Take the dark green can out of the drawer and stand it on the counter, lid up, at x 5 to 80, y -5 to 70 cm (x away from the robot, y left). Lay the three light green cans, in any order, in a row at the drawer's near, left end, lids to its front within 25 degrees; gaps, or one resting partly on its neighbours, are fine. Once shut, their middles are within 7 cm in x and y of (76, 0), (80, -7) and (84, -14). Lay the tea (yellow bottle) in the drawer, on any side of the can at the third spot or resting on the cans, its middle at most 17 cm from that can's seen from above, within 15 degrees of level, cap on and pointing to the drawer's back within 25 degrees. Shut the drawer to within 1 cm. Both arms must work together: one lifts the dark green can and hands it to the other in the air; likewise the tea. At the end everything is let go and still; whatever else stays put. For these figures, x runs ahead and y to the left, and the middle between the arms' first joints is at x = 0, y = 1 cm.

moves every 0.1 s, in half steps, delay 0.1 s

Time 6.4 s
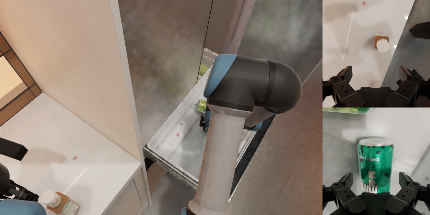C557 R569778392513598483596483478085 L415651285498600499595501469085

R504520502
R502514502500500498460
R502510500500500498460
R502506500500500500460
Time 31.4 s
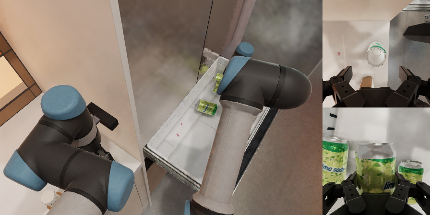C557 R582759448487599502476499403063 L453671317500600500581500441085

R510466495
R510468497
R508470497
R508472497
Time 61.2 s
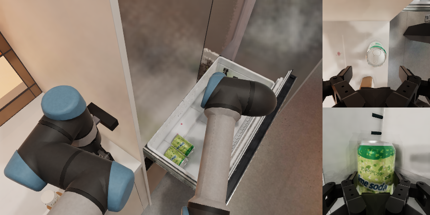C557 R590774476530574560463567435063 L453671317500600500581500441085

R503492494
R503482488
R504474483
R504464479
R504456481
R506450481
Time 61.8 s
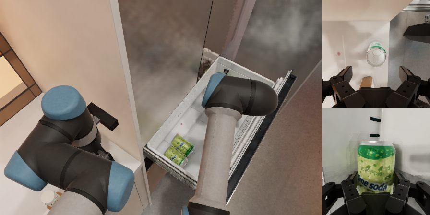C557 R590773473530575559463566435063 L453671317500600500581500441085

R506446483
R506446483
R506444483
R504444483
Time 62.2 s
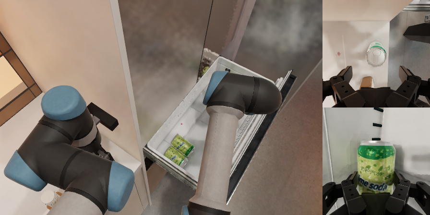C557 R590769471530575559463566435063 L453671317500600500581500441085

R504444483
R504444483
R504444483
R504444483
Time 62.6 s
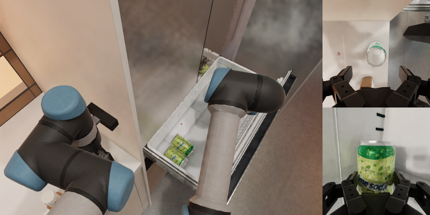C557 R591764468530575559463566435063 L453671317500600500581500441085

R505452489
R503462494
R502470500
R502476502
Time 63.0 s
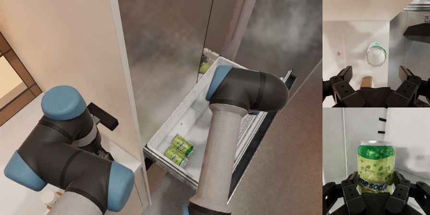C557 R591761466530575559463566435063 L453671317500600500581500441085

R500480504
R500482504
R500484504
R500488504
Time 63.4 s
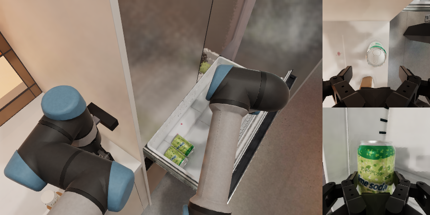C557 R591759466530575559463566435063 L453671317500600500581500441085

R500492502
hold
hold
hold
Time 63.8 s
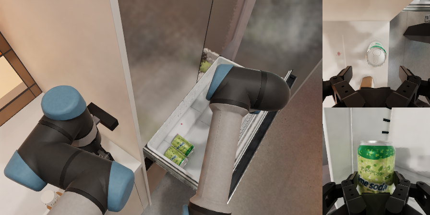C557 R592758467530574560463567436063 L453671317500600500581500441085

R500504498
R500504498
R500504498
R500504500
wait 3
R493508493496500502490
R473520475487498509490
R442538446474496519490
R406552405459494530490
R369562361444494542490
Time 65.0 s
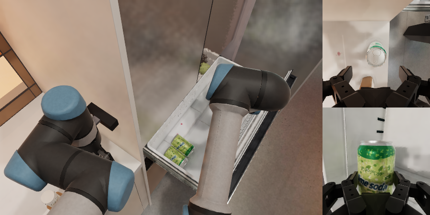C557 R589760464527578556461562432063 L453671317500600500581500441085

R338564314431496552490
R365548341442498542490
R351540307434500545490
R342528275429504548490
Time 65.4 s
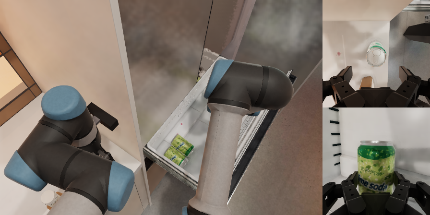C557 R573768446510593535454536419063 L453671317500600500581500441085

R372516316444504538490
R363506287438506541490
R361492273436508539490
R390490318449506530490
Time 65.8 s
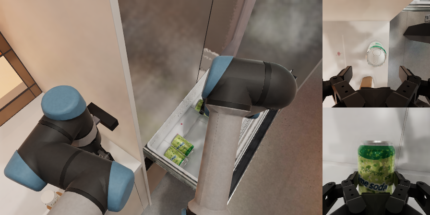C557 R556771422494599510449505414063 L453671317500600500581500441085

R392482312447508530490
R406476329452508525490
R423476357460508520490
R445480399471506515490
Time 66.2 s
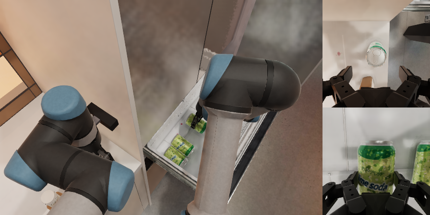C557 R543770399481597488447480418063 L453671317500600500581500441085

R465486437483504508490
R480490466490502505490
R488494483
R493496491
